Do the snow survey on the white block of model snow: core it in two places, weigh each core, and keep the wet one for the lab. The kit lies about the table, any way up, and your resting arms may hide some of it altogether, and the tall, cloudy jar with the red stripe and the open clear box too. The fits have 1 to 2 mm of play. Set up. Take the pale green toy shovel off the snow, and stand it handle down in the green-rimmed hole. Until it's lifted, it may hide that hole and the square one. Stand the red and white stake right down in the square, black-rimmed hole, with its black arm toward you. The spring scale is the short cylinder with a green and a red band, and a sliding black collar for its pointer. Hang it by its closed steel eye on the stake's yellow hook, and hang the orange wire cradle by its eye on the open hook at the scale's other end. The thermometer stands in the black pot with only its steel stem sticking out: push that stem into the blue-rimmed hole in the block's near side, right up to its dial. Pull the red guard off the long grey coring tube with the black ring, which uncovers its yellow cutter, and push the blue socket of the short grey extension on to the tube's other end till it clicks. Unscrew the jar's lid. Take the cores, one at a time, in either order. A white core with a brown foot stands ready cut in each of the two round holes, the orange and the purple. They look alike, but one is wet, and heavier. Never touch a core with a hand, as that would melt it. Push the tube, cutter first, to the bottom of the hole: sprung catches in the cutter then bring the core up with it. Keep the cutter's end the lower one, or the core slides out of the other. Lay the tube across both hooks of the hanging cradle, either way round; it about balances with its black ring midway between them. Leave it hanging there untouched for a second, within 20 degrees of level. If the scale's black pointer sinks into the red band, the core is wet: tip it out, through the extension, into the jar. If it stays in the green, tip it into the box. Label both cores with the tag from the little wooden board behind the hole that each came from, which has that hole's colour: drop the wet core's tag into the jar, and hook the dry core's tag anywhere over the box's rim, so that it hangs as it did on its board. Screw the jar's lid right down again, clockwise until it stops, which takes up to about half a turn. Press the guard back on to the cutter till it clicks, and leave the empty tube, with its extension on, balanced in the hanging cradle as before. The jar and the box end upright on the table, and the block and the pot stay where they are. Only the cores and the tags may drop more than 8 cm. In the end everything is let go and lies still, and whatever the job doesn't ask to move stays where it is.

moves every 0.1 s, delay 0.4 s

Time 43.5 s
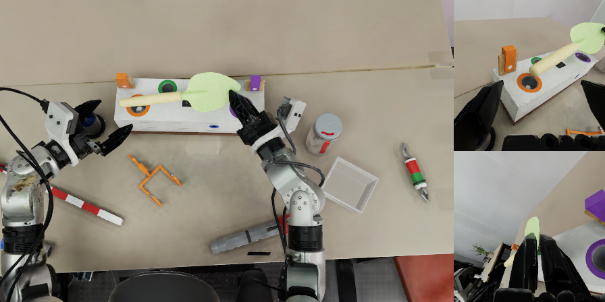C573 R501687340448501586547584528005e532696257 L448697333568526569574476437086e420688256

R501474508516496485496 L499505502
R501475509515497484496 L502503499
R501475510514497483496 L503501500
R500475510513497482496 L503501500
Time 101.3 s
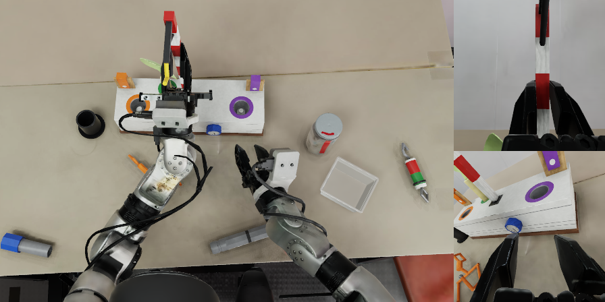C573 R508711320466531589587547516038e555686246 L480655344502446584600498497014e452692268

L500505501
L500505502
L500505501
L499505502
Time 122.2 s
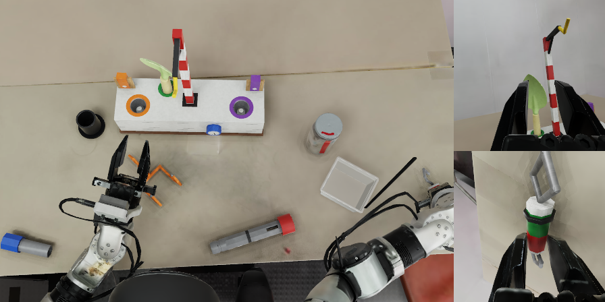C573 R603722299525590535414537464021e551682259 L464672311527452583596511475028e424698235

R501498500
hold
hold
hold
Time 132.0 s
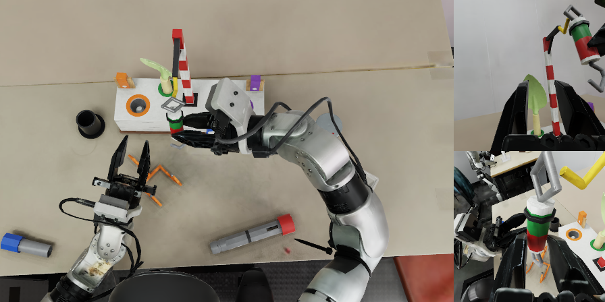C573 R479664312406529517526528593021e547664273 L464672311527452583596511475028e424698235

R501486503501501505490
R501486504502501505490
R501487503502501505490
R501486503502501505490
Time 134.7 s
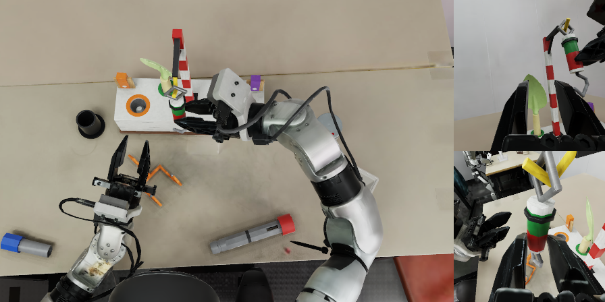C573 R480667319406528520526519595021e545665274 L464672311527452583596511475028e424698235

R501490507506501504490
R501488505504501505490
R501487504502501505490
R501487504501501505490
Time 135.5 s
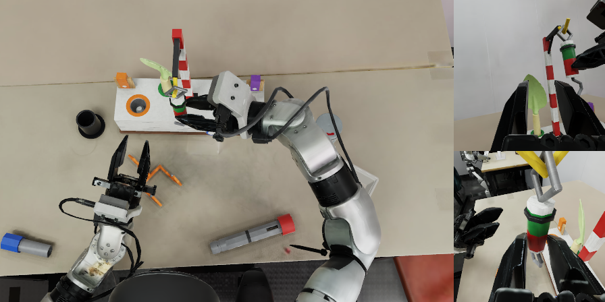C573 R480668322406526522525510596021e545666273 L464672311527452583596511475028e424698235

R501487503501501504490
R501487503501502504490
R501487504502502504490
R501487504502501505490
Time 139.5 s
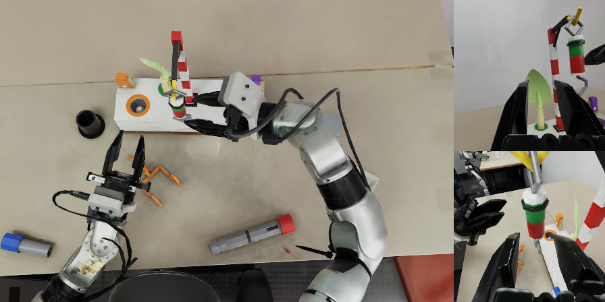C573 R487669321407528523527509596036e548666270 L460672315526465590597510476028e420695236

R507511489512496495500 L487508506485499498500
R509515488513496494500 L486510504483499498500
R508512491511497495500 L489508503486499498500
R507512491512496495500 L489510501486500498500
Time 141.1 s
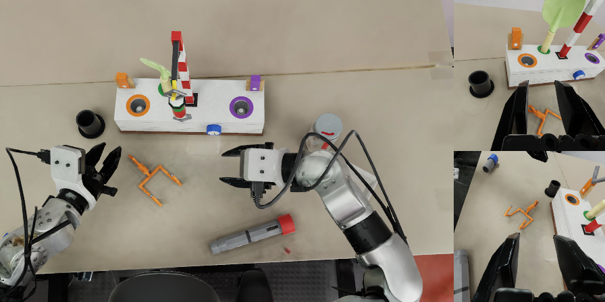C573 R496690304412545515506480598036e559671256 L449695312538542583592472472028e408680236

R502490508503503503500 L508523477485508488500
R503490508503503503500 L508522478487507489500
R503490508503502503500 L507518482490506491500
R503489508503502503500 L503511490494503495500
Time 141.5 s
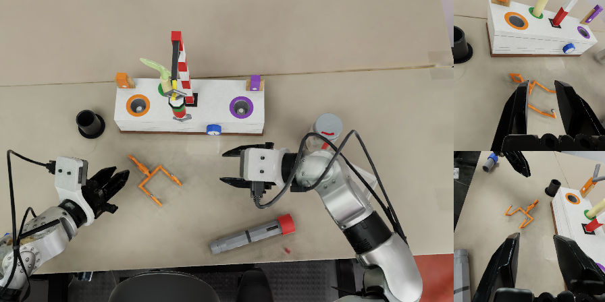C573 R496691304412546515507480598036e559671256 L452705304552551568584454470028e408679233

R503490508502502503500 L501509492496503496500
R502490507502503503500 L502508492496503496500
R502489508503503503500 L501509492496502496500
R502489507503503502500 L501508494496502497500e504507498
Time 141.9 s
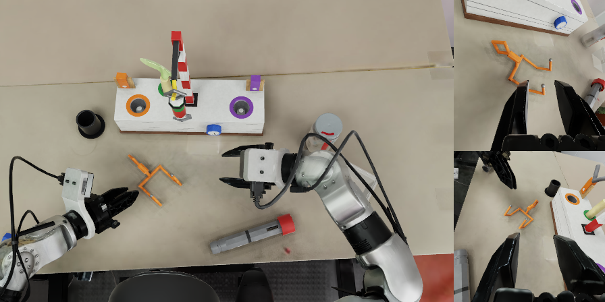C573 R497691304412546515507480598036e559671256 L456711297563553556576442470028e408680231

R503490507503503502500 L500507495496501497500e504508498
R503490508503502503500 L500506495497501498500
R502489508503502503500 L498505496498501498500
R503490508502503503500 L499505496498501498500
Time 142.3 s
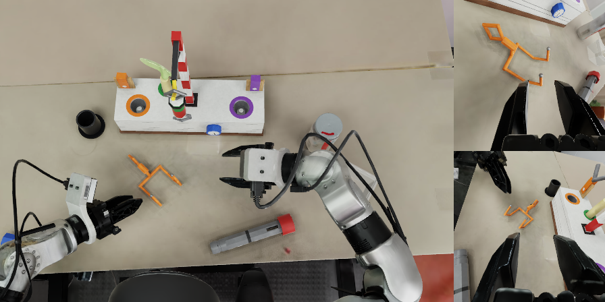C573 R496691304412546515507480598036e559671256 L458714294568552551571437470028e409681231

R502490507502503503500 L499504498498501498500
R502490507503503502500 L499503499
R503489508503502503500 L498501500
R503490507503502503500 L497500501
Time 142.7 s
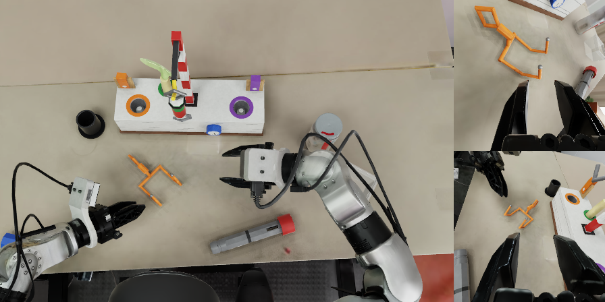C573 R496691304412546515507480598036e559671256 L458716292571552548569434470028e410683230

R503490508502502503500 L497500502
R502489507503503503500 L497500502
R502490508502503502500 L497500502
R502490508503503502500 L498500502
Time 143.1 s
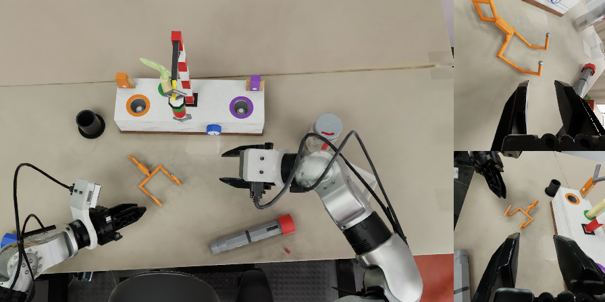C573 R497691304412546515507480598036e559671256 L459716291572552547568433470028e410683230

R503490508502503503500 L498500502
R503490507503502503500 L498500502
R503490507503502503500 L497500502
R503490508503502503500 L497500502
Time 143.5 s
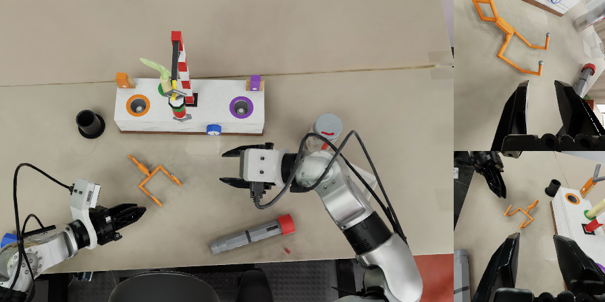C573 R496691304413546515507480598036e559671256 L459716291572552547568433470028e410683230

R503490508502503503500 L497499502
R503490508502503503500 L498499501
R502490507502503503500 L498499501
R502490507503503503500 L498499502
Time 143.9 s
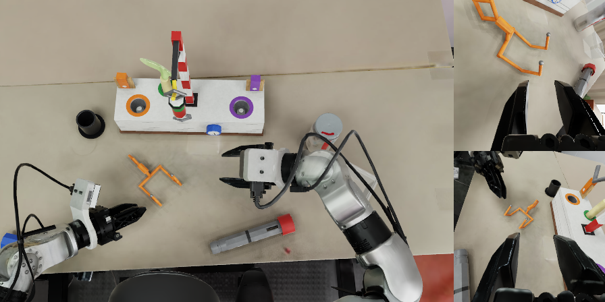C573 R496691304412546515506480598036e559671256 L459717291572552547568433470028e410683230

R502490507503503503500 L498499501
R502490507503502503500 L498499501
R503489508503502503500 L498499501
R503489508503502503500 L498499502
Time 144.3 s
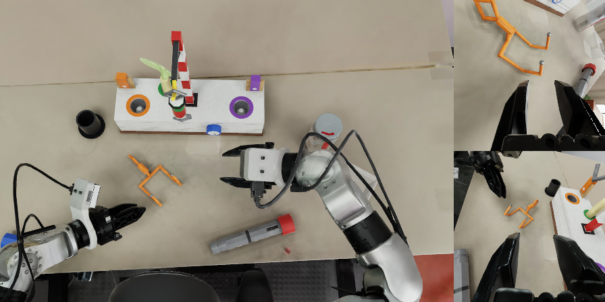C573 R496691304412546515507480598036e559671256 L459717291572552547568433470028e410683230

R503489508502503503500 L498499502
R502489508503503503500 L499499501
R502489508503503502500
R502489508503502503500
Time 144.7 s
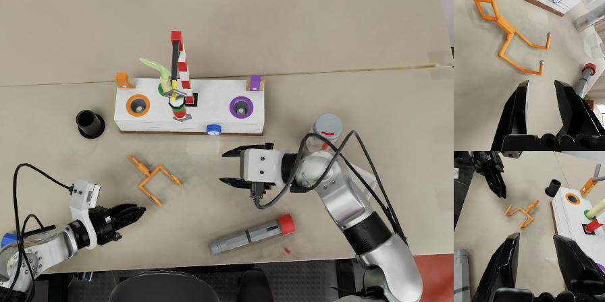C573 R497691304412546515506480598036e559671256 L458717291572552547568433470028e410683230

R502489507503502503500
R502489508503502503500
R502489507503503503500
R502489507503503502500
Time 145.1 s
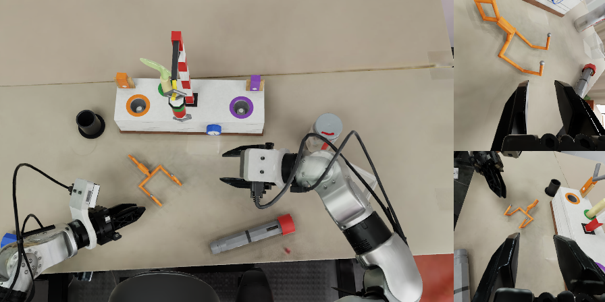C573 R496691304412546515507480598036e559671256 L458717291572552547568433470028e410683230

R502489507503503502500
R503490508502503503500
R503489508503502503500
R503489508503502503500
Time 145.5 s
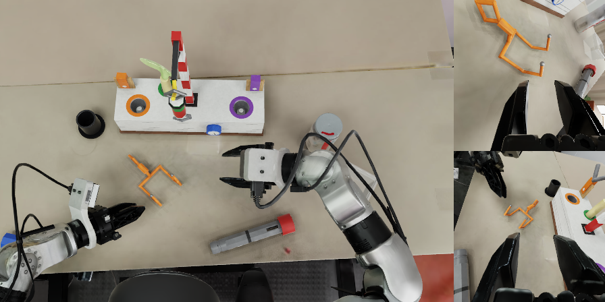C573 R496691304412546515507480598036e559671256 L458716291572552547568433471028e410683230

R502489508503502503500
R502489508503503503500
R502489508503503503500
R502489508503503503500 L508505504
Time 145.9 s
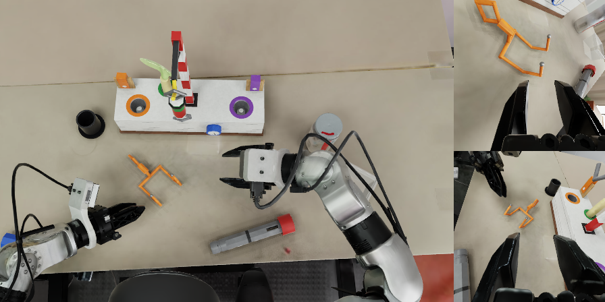C573 R497691304413546515507480598036e559671256 L458716291572551547568433471028e410683230

R503490508502502503500 L516509509500499500500
R503490508502502503500 L520513511
R503491506502502502500 L518516510500498501500
R501491505502502502500 L514515508
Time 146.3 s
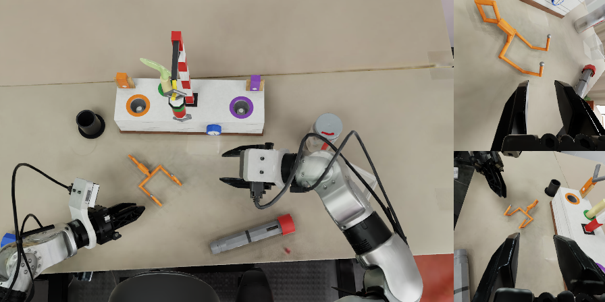C573 R496691304412546515507480598036e559671256 L459716292571552547568433470028e411684231

R501491505502501502500 L512512507
R501492505502502502500 L506508504
R501492505502502502500 L504505501
R501492505502502502500 L501503500500500501471
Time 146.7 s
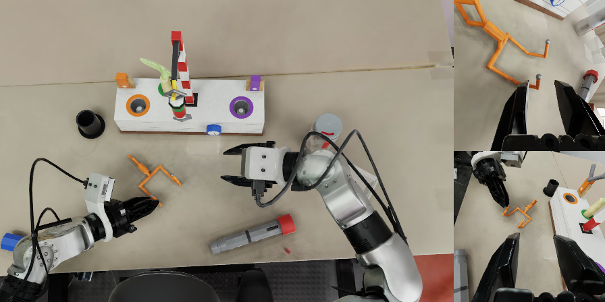C573 R497690305412545516508480598036e559671256 L465719295572550548568432471028e413688234

R502493505502501502500 L501501501500500500471
R502493505502501502500 L501501501500500500484
R502493504502501502500
R501493504502502502500
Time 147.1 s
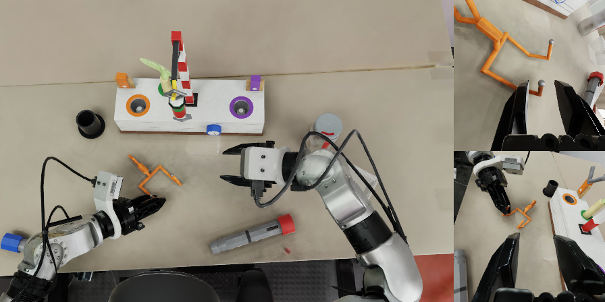C573 R497690305413546516508479598036e559671256 L467722296571551549568433471015e415690235

R501493504502502502500
R501493505502502502500 L502489500
R502493505 L501478500
R502493505 L502468499
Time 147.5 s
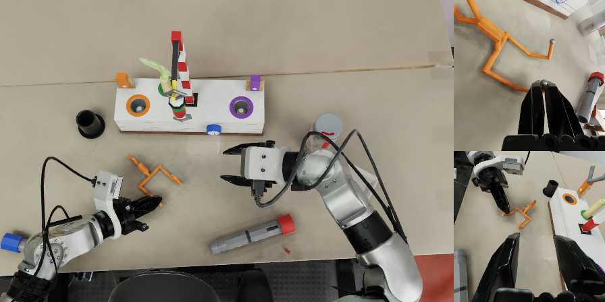C573 R497690305412545516507479598036e559671256 L467722297571551549568433471004e415690235

R502493505 L502465500
R502493505 L502476499
R502493505 L502487499
R502493505 L501495500
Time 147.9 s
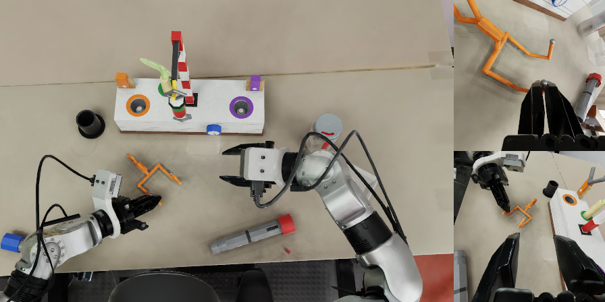C573 R496690305412545517508479597036e559671256 L467718297570552549569434472004e414689236

R502495504 L500497500
R502496504 L500498500
R502496503 Le502503500
R501496503
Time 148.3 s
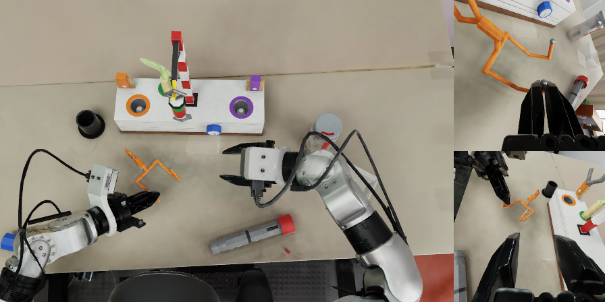C573 R497689305412545517508478597036e559671256 L467711297571551549568433472004e412687237

R501495503
R501495503
R501495503
R501495503
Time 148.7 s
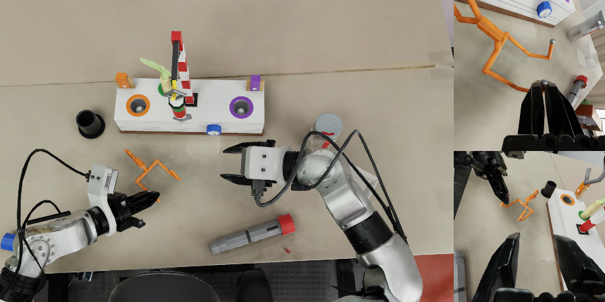C573 R497689306412545518509479597036e559671256 L468711296571551548568433472004e413687237

R501495503
R501496502
R500497501
hold
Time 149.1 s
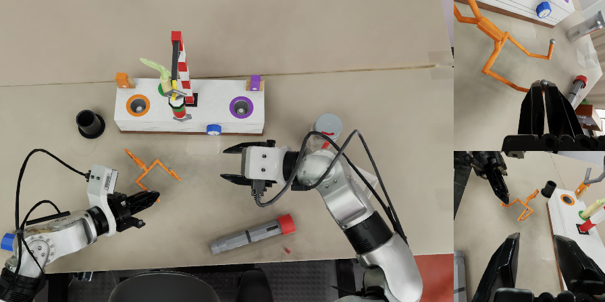C573 R497689306412545518509478597036e559671256 L467711297571551549568433471004e413688237

hold
hold
L500499505507504503496
L500497509514507506496
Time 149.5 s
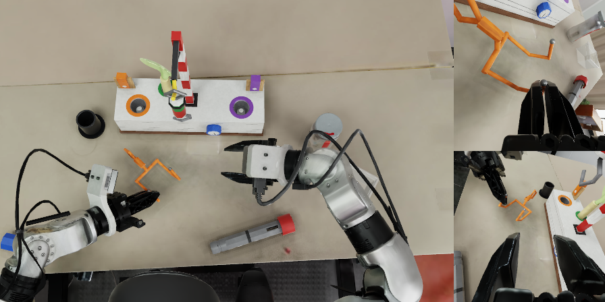C573 R497688306412544519509478597036e559671256 L467711297571551549568433471004e413688237

L499497511519509508496
L499498510519509508496
L499497512520509508496
L499496512520509508496
L499497512520509509496
L499497512521509509496
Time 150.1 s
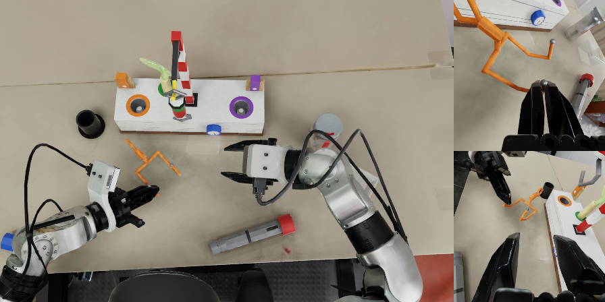C573 R497688306412544519510478597036e559671256 L467710299571548551570443456004e413688238

L498497512521509509496
L497497512521509509496
L497497512520509509496
L498497513520509510496
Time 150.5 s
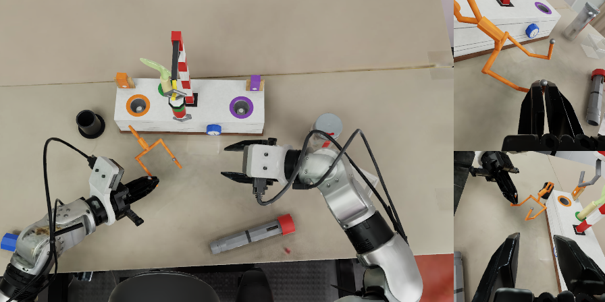C573 R497688306412544519510478597036e559671256 L467708304573541554567465435004e413688239

L498498512520509510496
L498498512521510509496
L498498511521510509496
L498497511521509509496
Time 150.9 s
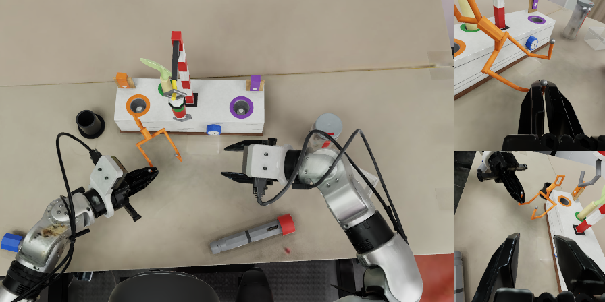C573 R497688306412544519510478597036e559671256 L467707308575535555562488423004e414688240

L498497511520509509496
L499497511520510509496
L499498511520510509496
L499499510520510509496
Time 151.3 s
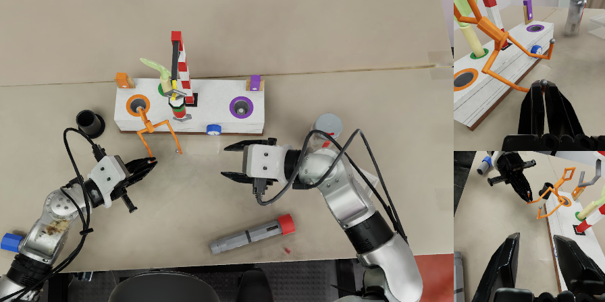C573 R497688306412544519510478597036e559671256 L466706312578530555553514417004e415689243

L498499510520509509496
L498498510520509509496
L499498510520509509496
L499499510520510509496
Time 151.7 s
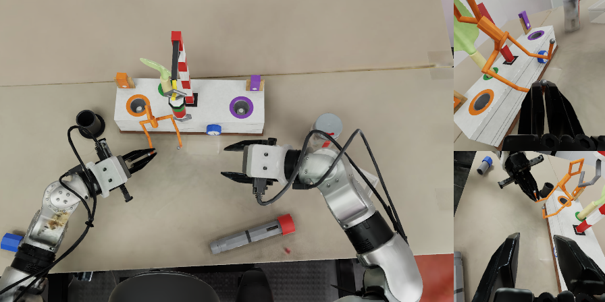C573 R497688306412544519510478597036e559671256 L466704317582525552541539417004e417689247

L502501505514507507496
L505502501507504505496
L508502499503502503496
L510499501503502501496
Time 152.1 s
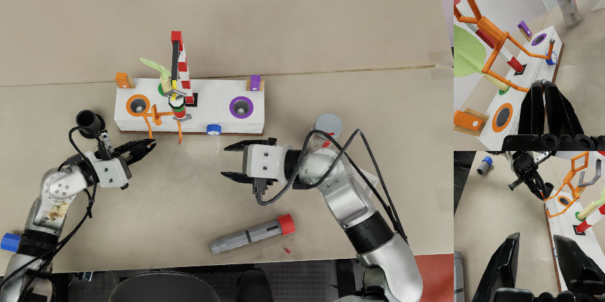C573 R497688306412544519510478597036e559671256 L466702321585520549528562426004e420690252

L510498501503502501496
L509498501503501501496
L505499501
L504498501
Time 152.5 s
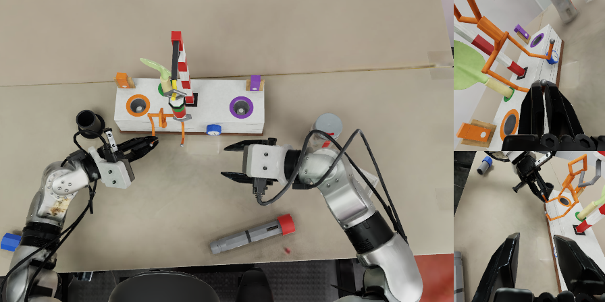C573 R497688306412544519510478597036e559671256 L467703321586521547522567429004e421690255

L502498501
L501498501
L501498500
L501498500
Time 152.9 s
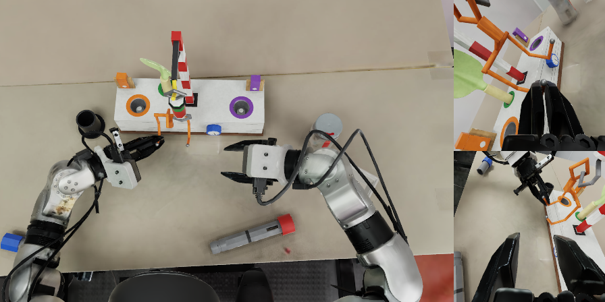C573 R497688306412544519510478597036e559671256 L470703321586521547521569431004e422690255

L501498500
L502498500
L501498500
L501498500
L501498501
L501498501
L501498500
L504498500
L508499499
L511500499
L512500499
L509500499
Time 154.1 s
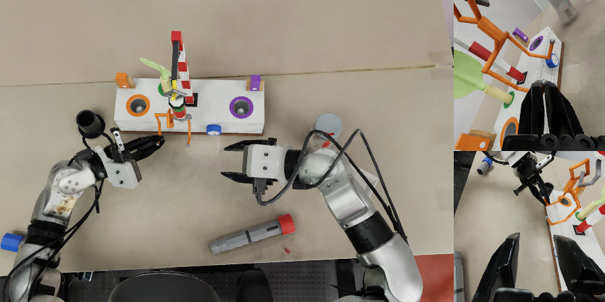C573 R497688306412544519510478597036e559671256 L470703321586521547521569431004e422690255

L505500499
L502499500
hold
hold
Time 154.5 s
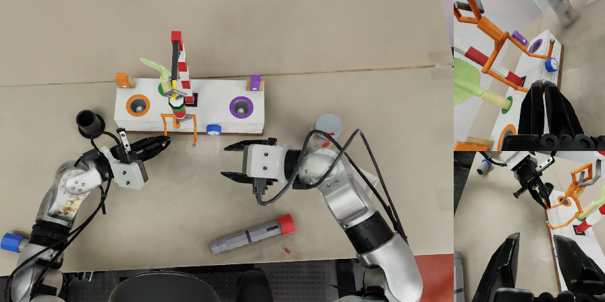C573 R497688306412544519510478597036e559671256 L473703321586521547521569431004e423691255

L503502500
L504504500
L503504500
L503504500
L503504500
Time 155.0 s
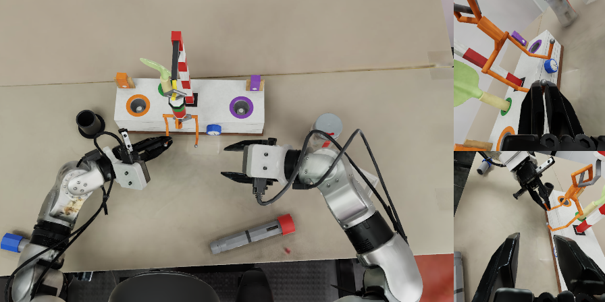C573 R497688306412544519510478597036e559671256 L474704321586521547521569431004e423691255

L503505500
L503505501
L502502501
hold
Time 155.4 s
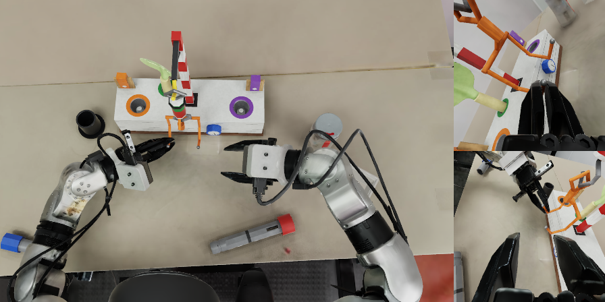C573 R497688306412544519510478597036e559671256 L475705321586521547521569431004e424692255

hold
hold
L501499500500500499516
L500499500500500499516
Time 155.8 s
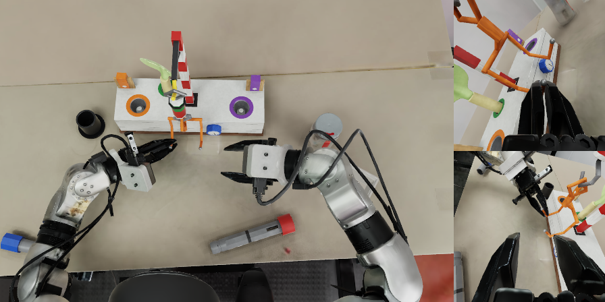C573 R497688306412544519510478597036e559671256 L475707321586521547521569431004e424692255

L500499500500500500512
hold
hold
hold
hold
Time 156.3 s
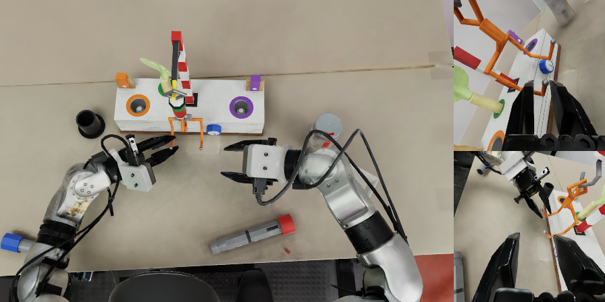C573 R497688306412544519510478597036e559671256 L476707321586521547521569431018e424692255

hold
hold
hold
hold
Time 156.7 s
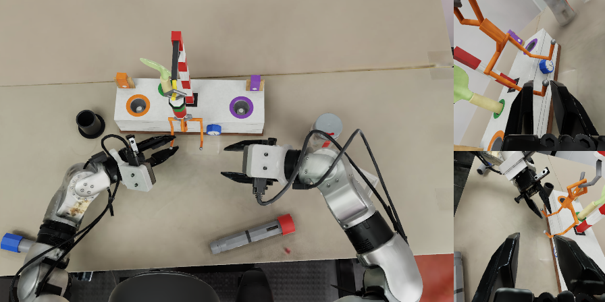C573 R497688306412544519510478597036e559671256 L476707321586521547521569431019e424692255

R504495505500507502500 L491498495
R509489509500515504500 L482496490
R512485512501521505505 L476494487
R512484512501522505505 L476491487
R512485511501522505506 L484492491
R513486510501522504500 L493495496
R514487509502522504505 L499497499
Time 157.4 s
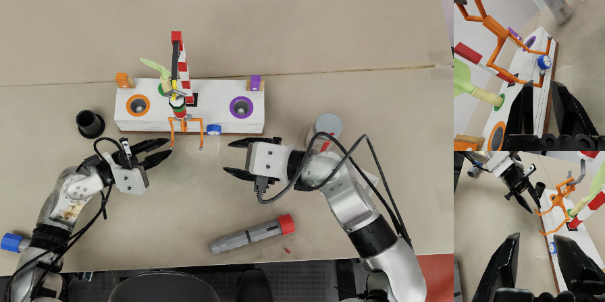C573 R499686308413541528521478595037e560670254 L471706319585522547520569430019e422691253

R515488509502522504500
R516490508502523504506
R516491507502523504500
R517493505502523503505
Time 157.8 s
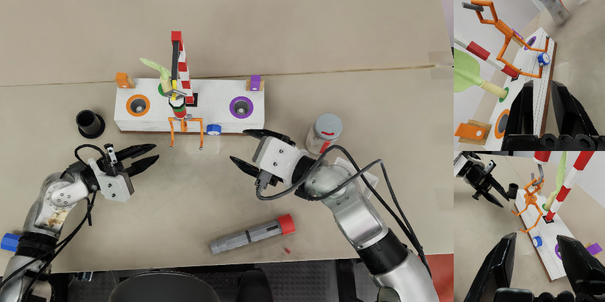C573 R504681312422536551546478586044e563668249 L467704316586521547521569431019e419690250

R517494505502522503500
R518496504501522502505
R518498503501523502500
R518501501501523502506
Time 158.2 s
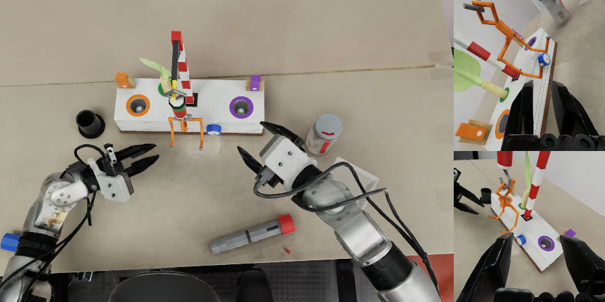C573 R509678315437531572569479569051e564668245 L467704316586521547521569431019e419690250

R518504500502523502500
R518506500502523502505
R518508499502523502500
R517512498501522502505e495512503
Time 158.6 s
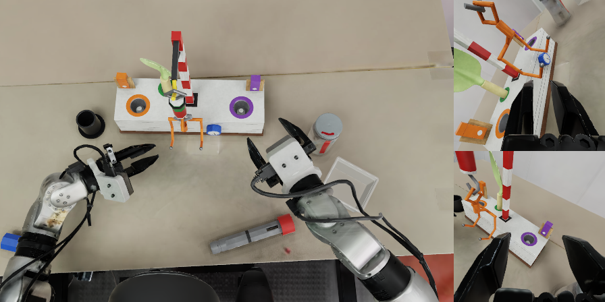C573 R515676317461526588587480545058e564669244 L467704316586521547521569431019e419690250

R517512498501522501500e494513504
R516514497502522501506
R515516497502522501500
R516517497503523500506
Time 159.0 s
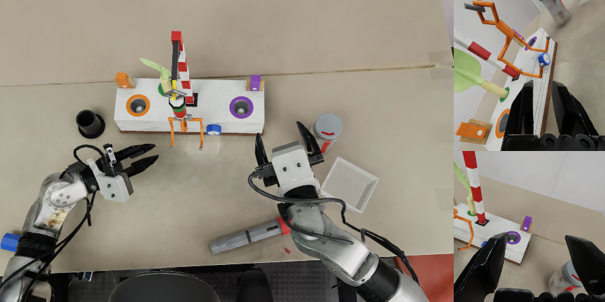C573 R521677317482522596596482522063e562674244 L467704316586521547521569431019e419690250

R516518497504523500500
R516521496504523500500
R515523496504523499500
R513525496504523499500
